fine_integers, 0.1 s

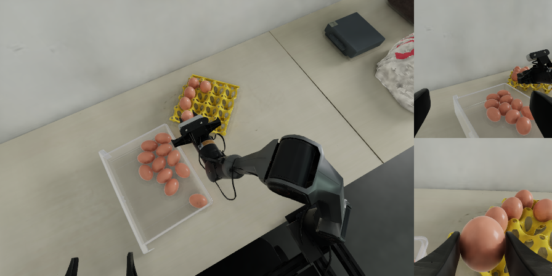R 455 -110 98, 95 -1 -30, 0 -100 2, 42. L 167 205 247, 92 -39 -1, -39 -91 -11, 99. Camera 117 -13 755, 35 -17 -92, -46 -89 -1
45491,-11014,9824,25199,134,18445,4220,16662,20500,24695,20368,-5357,20540,9880

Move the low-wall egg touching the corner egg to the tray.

45907,-10509,11066,24924,-106,19112,3646,16663,20508,24722,20360,-5341,20546,9880
